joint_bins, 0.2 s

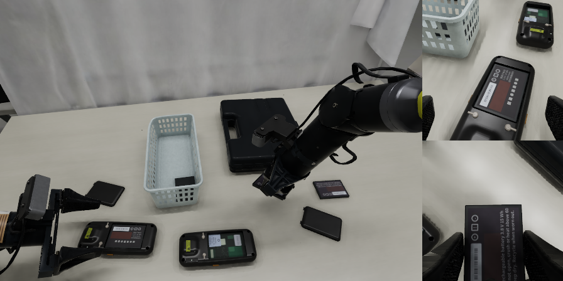R joints 10 92 -47 22 38 -49, 292 -195 99, 19 27 -94, 68 -73 -7, 50. L joints 16 113 -26 97 -61 -10, 241 170 62, 21 -84 -49, -97 -24 0, 98. Camera -13 -37 516, 72 -6 -69, -9 -100 0

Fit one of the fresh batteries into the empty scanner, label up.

135 128 138 143 123 96 109 128 128 128 128 128 128 255
